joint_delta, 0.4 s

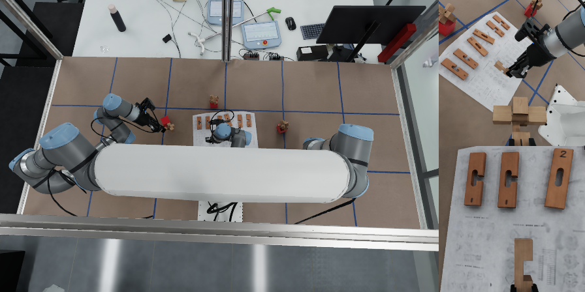R joints 18 -44 88 -79 97 71, 350 52 63, 12 17 -98, 14 -98 -16, 18. L joints -56 -87 -122 -139 -150 -31, 324 321 326, -11 -60 -79, -75 -47 47, 18. Camera -181 -4 1635, 30 1 -95, 3 -100 -1

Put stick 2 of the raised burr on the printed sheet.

R497517501391482515482 L500500500500500500482
